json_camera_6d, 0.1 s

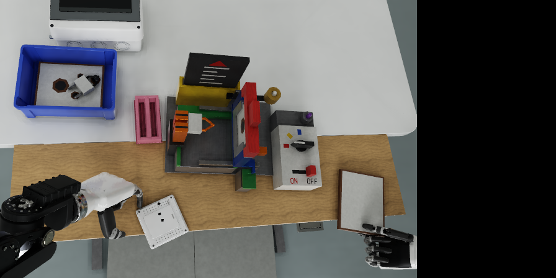R 348 201 812, -59 -79 14, -17 30 94, 10, tips -109 120 150, -122 157 165, -106 114 121, -122 112 104, -143 110 95. L -158 163 721, 45 71 54, 38 -71 60, 59, tips 47 100 186, 50 191 196, 52 125 145, 71 129 131, 93 133 126. Camera 774, 17 -29 -94
{"right": {"position": [0.348, 0.201, 0.812], "rotation": [0.786, -0.534, 0.313, -0.171, 0.298, 0.939], "gripper": 0.010, "thumb": [-0.109, 0.120, 0.150], "index": [-0.122, 0.157, 0.165], "middle": [-0.106, 0.114, 0.121], "ring": [-0.122, 0.112, 0.104], "little": [-0.143, 0.110, 0.095]}, "left": {"position": [-0.158, 0.163, 0.721], "rotation": [-0.807, 0.066, 0.587, 0.378, -0.705, 0.600], "gripper": 0.059, "thumb": [0.047, 0.100, 0.186], "index": [0.050, 0.191, 0.196], "middle": [0.052, 0.125, 0.145], "ring": [0.071, 0.129, 0.131], "little": [0.093, 0.133, 0.126]}}

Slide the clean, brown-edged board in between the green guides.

{"right": {"position": [0.345, 0.204, 0.795], "rotation": [0.781, -0.539, 0.315, -0.162, 0.313, 0.936], "gripper": 0.000, "thumb": [-0.109, 0.120, 0.150], "index": [-0.122, 0.157, 0.165], "middle": [-0.106, 0.114, 0.121], "ring": [-0.122, 0.112, 0.104], "little": [-0.143, 0.110, 0.095]}, "left": {"position": [-0.158, 0.151, 0.711], "rotation": [-0.807, 0.065, 0.587, 0.377, -0.708, 0.597], "gripper": 0.064, "thumb": [0.047, 0.101, 0.186], "index": [0.050, 0.191, 0.196], "middle": [0.052, 0.125, 0.145], "ring": [0.071, 0.129, 0.131], "little": [0.093, 0.133, 0.126]}}
